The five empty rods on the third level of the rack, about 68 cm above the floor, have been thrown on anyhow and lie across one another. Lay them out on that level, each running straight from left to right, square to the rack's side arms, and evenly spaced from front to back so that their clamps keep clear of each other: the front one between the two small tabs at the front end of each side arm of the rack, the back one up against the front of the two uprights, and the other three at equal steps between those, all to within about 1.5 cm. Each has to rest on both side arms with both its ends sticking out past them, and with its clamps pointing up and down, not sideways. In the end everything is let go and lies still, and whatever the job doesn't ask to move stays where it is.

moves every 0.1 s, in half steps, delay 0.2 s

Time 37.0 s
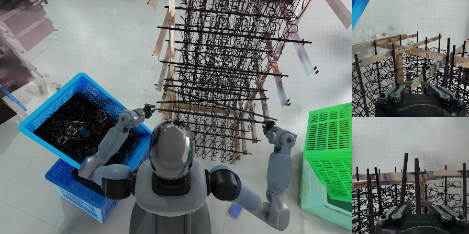C556 R650740406516566573487575435022e626738275 L477740436539560570512421561022e398748331

R504504530496510502500 L518492605494518494500
R506506530496510502500 L518496605496518494500
R507502534496508502500 L520496607497518492500
R506502530496508502500 L517498595495516492500
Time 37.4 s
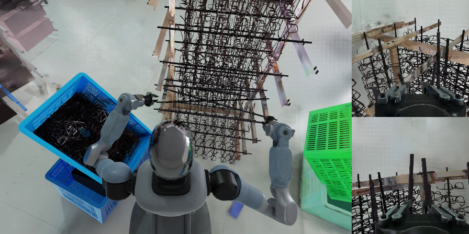C556 R651740412521568570481573434022e631731280 L481738456550561561518423561022e404742346

R506502526496508502500 L512498585496514494500
R503502516 L506498550498508498500e535486537
R501500508 L500502520e521500514
hold
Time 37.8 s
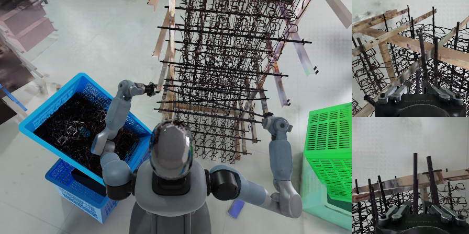C556 R653740417524570567477571433022e635726284 L484737471558560555522424561022e411737356

hold
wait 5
R503510510 L511510509
R507518517 L519518517
R507522517 L523520518
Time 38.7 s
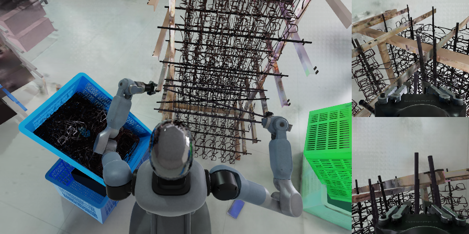C556 R653740418524570567477571434022e635726285 L484738472558560555522424561022e414737358

R507516516 L517514517
R503510510 L509508511
R503510508e494514506 L509506509e516510501
R503510508e493518509 L509506509e516510501
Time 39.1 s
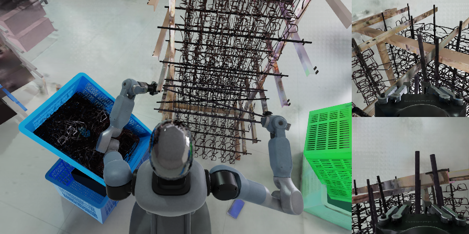C556 R654744421524570567477571434022e636726287 L488742475558560554522424561022e417738359

R503512508 L510506505
R505510508 L507508508
R505510508 L509506507
R503510508 L511508507
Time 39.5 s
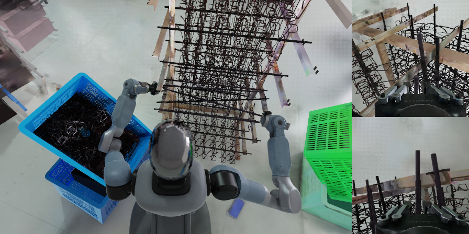C556 R654746423524570567477571434022e635727288 L489743477558560554522424561022e419738360

R502506506 L506502506
Re494512502 L502500504
Re494514502 L500498502
hold
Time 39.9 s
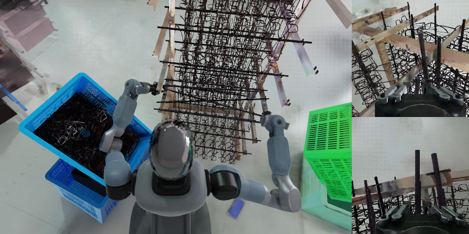C556 R655747424524570567477571434022e635727289 L491744477558561554522424561022e420738360

hold
hold
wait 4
R500500500502500498478 L500498500502500498478
R500500500502500498478 L500498500502500498478
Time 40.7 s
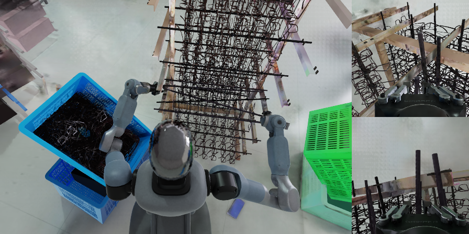C556 R655747424524570567477571434022e635728289 L491744478558560554522424561022e420739360

R498500500500500500485 L498502500500500500486
R498496500500500500488 L498500500500500500488
R498498500500500500488 L500500500500500500488
R500498500502500500488 L500500500500500500488
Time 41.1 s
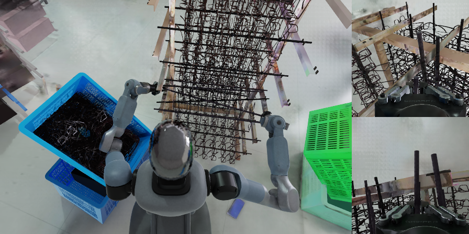C556 R655747424524570567477571434013e635728289 L491744478559560555522423560013e420739360

hold
hold
hold
hold
R496478502512500495490 L496484498512500495490
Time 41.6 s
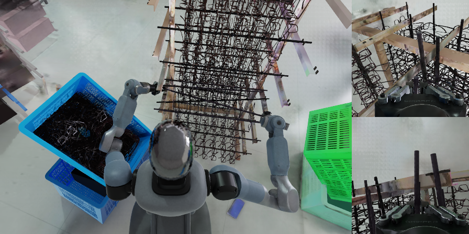C556 R655747424524570567477571434013e634730288 L491744478559560555522423560013e419740359

R492460503521500492490 L492468497521500492490
R488446501529498490490 L485456491529500490490
R488440499533498487490 L485448489533498487490
R484432501533498487490 L479444482533496487490e492546446
R480428505531496490490 L474438476531496490490e494544446
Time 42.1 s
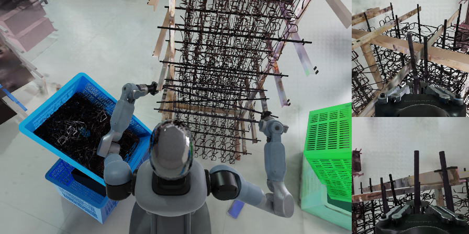C556 R653738424528554579483584449013e629736284 L488736477562544565515412545013e416745352

R481424511527492490490 L467432460529492490490
R479428514523490492490 L464436445525490492490
R483452509516488495490 L467456434516488495490
R486474505508488497490 L471474430508488497490
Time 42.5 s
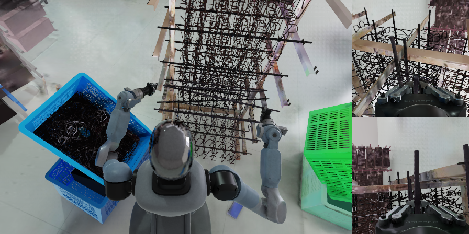C556 R649724426526536589491593465013e624742280 L482725470560526575507404528013e413752341

R494488502504490500490 L482486441504492500490
R494496502500490500490 L483492439502492500490
R492500503498490500490 L483496431500490500490
R494500502498492500490e497506508 L485496439500492500490
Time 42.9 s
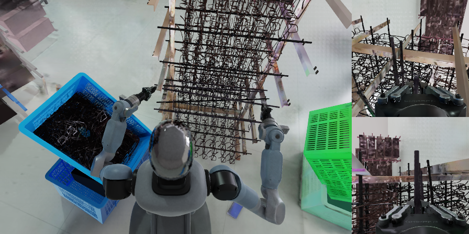C556 R646721427519532593495595468013e623744280 L476722458555524580504403525013e408756329

R494512502494492500490e501502512 L486504441496492502490
R490520505488490503490 L483516435490490503490e497514454
R492518505488492501490 L486516447490492501490e499512464
R496532502482496501490 L492530469482496501490
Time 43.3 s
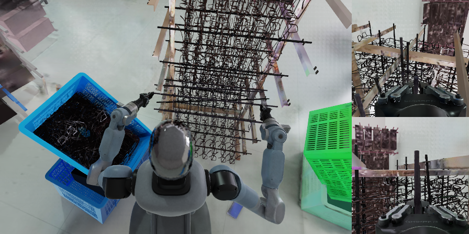C556 R644724428512538592497593462013e624743282 L472724446548528583503405530013e406758320

R496554500470498502490e524476528 L495548482472498502490
R496562502466498503490e527472536 L493554488468498502490
R496552504470500502490 L496550494470498502490
R498534502480500502490 L498532498480500502490
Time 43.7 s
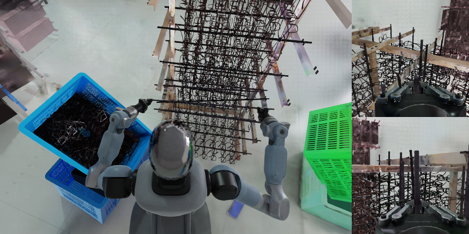C556 R642733427509554584497584446013e628738285 L470734441546543578504412547013e405758319

R500526502486500501490 L500524500486500501490
R500530500488500501490e505494516 L500526498488500501490e482484505
R500530500488500501490e503498516 L500528498490500501490e478482504
R500522502490500501490 L498522500492500501490
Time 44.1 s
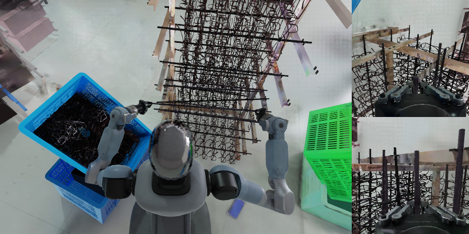C556 R642740427509564576496577436013e632733289 L470741440545554571504419558013e403756323

R502514502494500500490 L500514500494500500490
R502512502 L500508500
R502512500496500500490 L500510500496500500490
R502514500 L500512500e486490501
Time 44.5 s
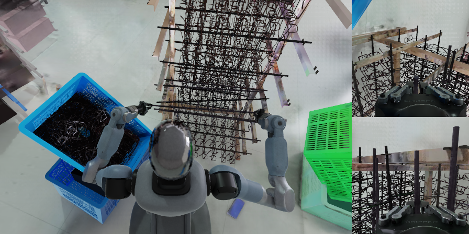C556 R642744427509568573496573432013e633732291 L470744440545557569505421562013e401754323

R502512502 L502512500496500498490e486488499
R500512502498500500490 L500510500
R502510500 L500508500
R502506500 L500508500
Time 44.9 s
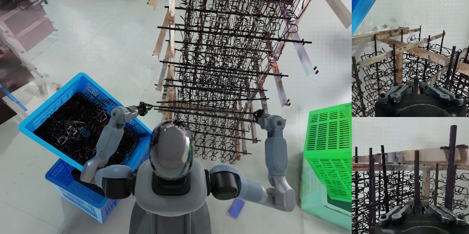C556 R642746427508569572496572431013e633732291 L470746440545558568504423563013e400753323

L500508500
L500508500
L500508498
L500508498
L500508498
L500508498
L500508498
L500508498
L500508498
L500508498
L500508498
L500508498
R500502500498500500514 L500508498496500502514
R500500500498500500511 L500508498496500502510
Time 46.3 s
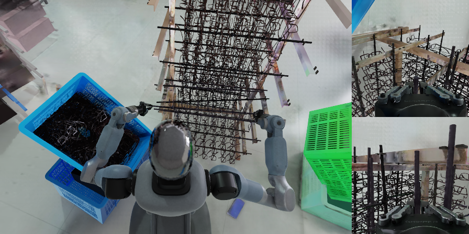C556 R642747428508569572496572431013e633732291 L470746440545558568504422563013e400753323

R500498500500500500509 L500506498498500500508
hold
hold
hold
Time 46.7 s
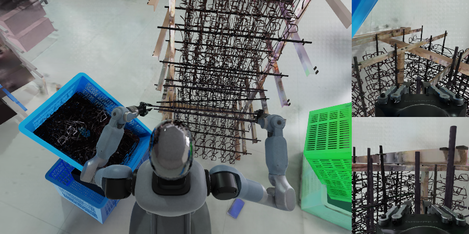C556 R642747428509570571496571430022e633732291 L470748440545559567504423564022e400753323

hold
R497488486 L493490490
R496474474 L487482481
R502462496506496500500 L487470483492496501500
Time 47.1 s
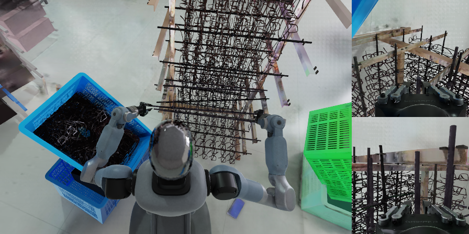C556 R642746427508570571496571430022e633732291 L469747439545559567505423564022e399752324

R510460521512494499500 L495464488486492501500
R520476555516492499500 L513464509486492501500
R526490578516492497500 L524474522484492501500e494450575
R526508584512492499500 L530484530482490499500e496444577
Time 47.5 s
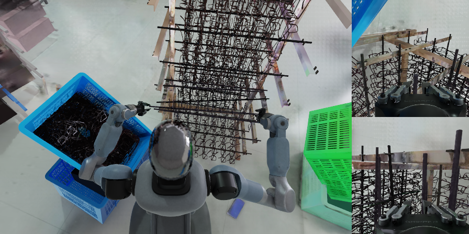C556 R643739430506564577499577436022e633732293 L468742436542565563502430571022e398748330

R528510584510494499500e497508562 L524490530482490501500
R528508576508496499500e489518565 L524494528482492501500
R519506571508496501500 L522494526484492499500
R515502539 L511496517492494499500e498470528
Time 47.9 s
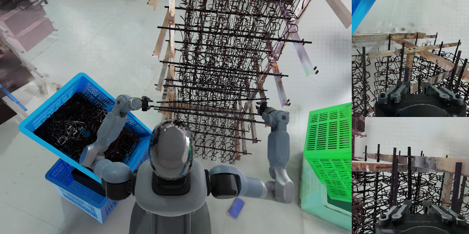C556 R648740447502558582503581442022e634731300 L474741441538574556497440580022e398740342

R507504512 L505498508e488480507
L496500504
L500498504
L500498502
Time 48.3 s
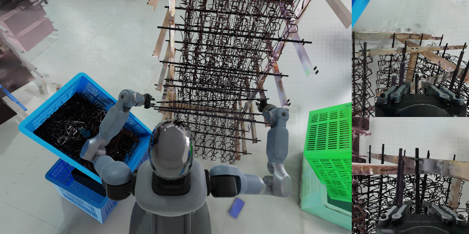C556 R649740452502556583503583444022e633732306 L475740443537576554495443582022e399736347

hold
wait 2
R501510514 L507510512502500500500
R502518526 L511520519504500500500
R500522526 L513526519
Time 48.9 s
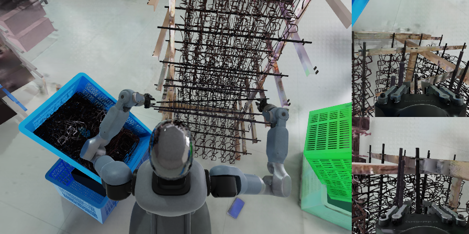C556 R649741453502556583504583444022e633732307 L475740444537575555495442582022e400736347

R502518522 L511524515502502500500
R501510514e489514519 L507514512
R501508512e489514517 L507514508e498496500
R499506512 L507510508e498494502
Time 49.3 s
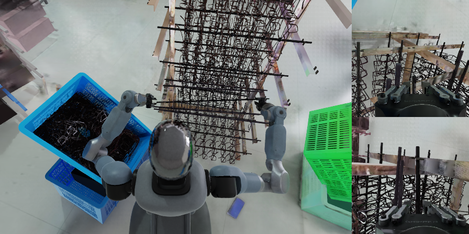C556 R650744457502556583504582444022e632732310 L477744447537574556495441581022e401738347

R501504512 L503512508
R499508510 L503510508
R499508510 L507510508
R499508510 L509512507
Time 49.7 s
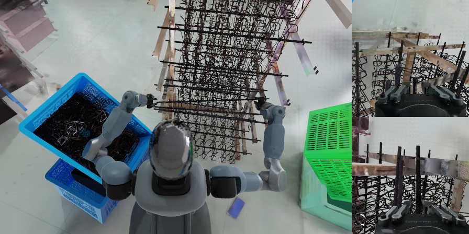C556 R650746459502556583504583444022e631734313 L478746449537574556495441581022e401738347

R499506508 L504510506
R500502504 L502506502
hold
hold
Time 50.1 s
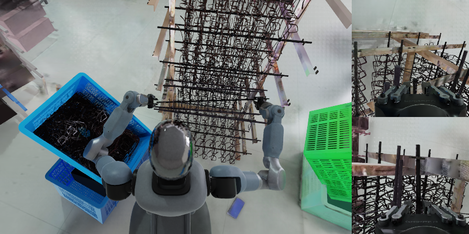C556 R650747460502556583504583444022e630734314 L479747450537574556495441581022e402738348

hold
R500500500500500498478 L502500500500500500477
R500500500500500498478 L500500500500500500477
R498500500500500500485 L500500500500500500486
R498498500500500500488 L500498500500500500488
